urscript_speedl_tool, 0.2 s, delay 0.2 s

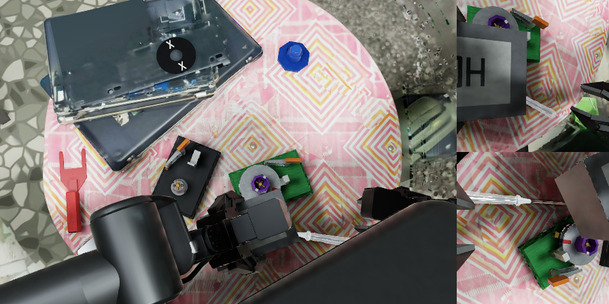R 249 820 61, -41 91 8, 16 -1 99, 39. L 37 790 35, 44 88 16, 34 0 -94, 95. Camera 910, 0 98 21, 100 0 0

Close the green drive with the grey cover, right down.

speedl(in_tool([0.000, 0.000, 0.000, 0.00, 0.00, 0.00]), a=5) # right
rq_move(159) # right
speedl(in_tool([0.099, -0.108, 0.062, -0.01, 0.01, 0.00]), a=5) # left
rq_move(53) # left
